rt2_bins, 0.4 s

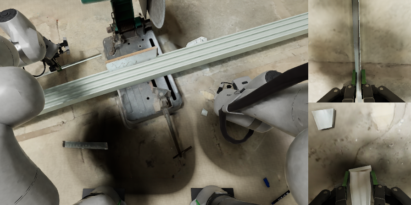R 380 -333 18, 0 0 -100, 90 -45 0, 42. L 612 490 16, 0 0 -100, -92 -40 0, 12. Camera 157 12 828, 32 0 -95, 0 -100 0

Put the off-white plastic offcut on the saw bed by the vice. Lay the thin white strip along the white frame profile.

0 134 128 154 128 129 95 248 125 132 172 128 128 128 255
